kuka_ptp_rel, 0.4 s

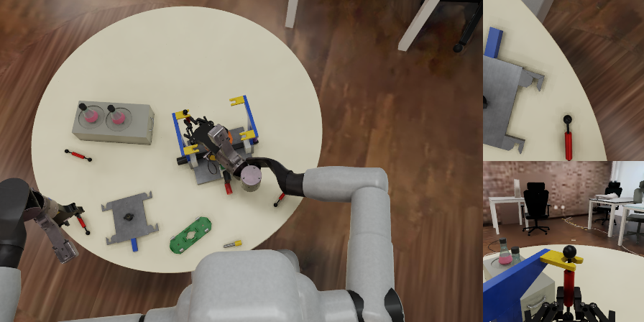R joints 68 18 -109 -82 69 -28 -34, 552 113 186, 78 63 2, 63 -78 0, 11. L joints 1 84 10 -90 23 -57 -70, 323 501 83, 1 0 -100, -48 87 -1, 32. Camera 63 -4 1176, 33 -2 -94, -11 -99 -2

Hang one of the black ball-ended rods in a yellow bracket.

R: PTP_REL {A1 -0.17, A2 -0.12, A3 0.06, A4 0.27, A5 0.09, A6 -0.03, A7 -0.13}
R: GRIP(0.0)
L: GRIP(31.6)
